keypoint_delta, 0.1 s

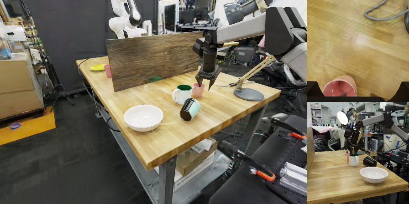R 260 324 704, 21 91 35, 80 5 -60, 45. Camera 387, -1 50 87, 100 2 0

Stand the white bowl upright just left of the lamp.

R490413472488489514490492535
